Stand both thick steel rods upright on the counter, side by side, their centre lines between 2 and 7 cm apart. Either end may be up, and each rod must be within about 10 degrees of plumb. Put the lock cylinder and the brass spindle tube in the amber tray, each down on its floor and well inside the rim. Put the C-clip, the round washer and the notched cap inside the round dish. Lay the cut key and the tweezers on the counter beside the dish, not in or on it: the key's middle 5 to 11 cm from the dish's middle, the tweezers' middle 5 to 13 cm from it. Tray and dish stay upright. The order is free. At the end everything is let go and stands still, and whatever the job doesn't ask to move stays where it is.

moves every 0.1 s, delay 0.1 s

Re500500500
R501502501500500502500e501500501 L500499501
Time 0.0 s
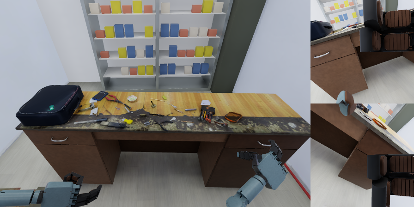C538 R617655353478570568403491478145e606623257 L408675325466546582594510533147e392628244 E500537

R500503504500499504500e502499502 L500498501
R499504506500499506500e502499502 L500499501
R498505508501499508500e502498504
R496506510501499510500e503498505
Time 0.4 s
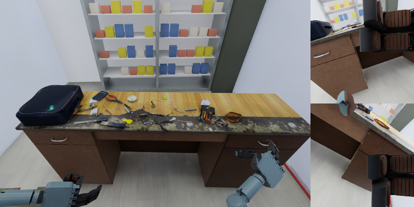C538 R615657356471568568404482477145e607623258 L408675325466546582594510533147e392628244 E500537

R495507511500498512500e504498505
R493507512501497513500e505497505
R491508514501497515500e505497507
R489508515501498517500e505496507
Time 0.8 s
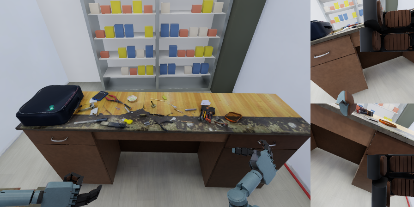C538 R611660361454559566411463472145e609622260 L408675325466546582594510533147e392628244 E500537

R486507516502497519500e505496508
R483507516501497520500e507495508
R480506516501497522500e507495509
R476504516501497524500e508494509
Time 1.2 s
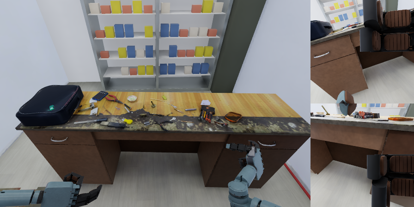C538 R603664369435540565429437467144e611620264 L408675325466546582594510533147e392628244 E500537

R474503514501497526500e509494509
R471500514501497527500e509493509
R468498513501497528500e508493510
R464495511500497529500e509492510
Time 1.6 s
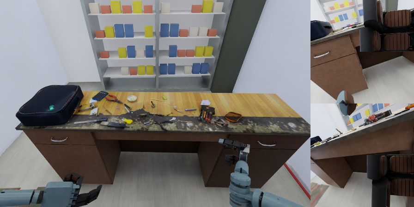C538 R589664374421509561463415464144e615617268 L408675325466546582594510533147e392628244 E500537

R463493508499498530500e509491510
R463490507499499531500e509491510
R462488504497499532500e509491510
R461484502496499533500e510490510
